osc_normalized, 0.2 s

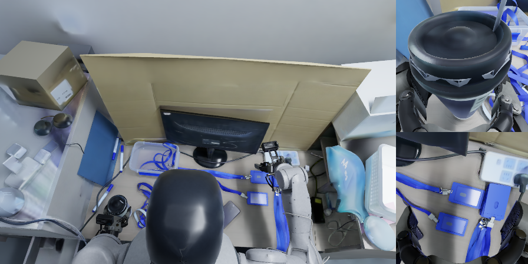R 464 -350 212, 57 15 -81, 26 -96 1, 121. L 223 336 135, 99 -2 -13, -2 -100 -1, 88. Camera 2 -38 1338, 47 3 -88, 7 -100 1

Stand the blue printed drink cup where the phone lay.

[0.000, 0.000, 0.000, 0.000, 0.000, 0.000, -1.00, 0.002, -0.002, -0.046, 0.000, 0.000, 0.000, -0.41]
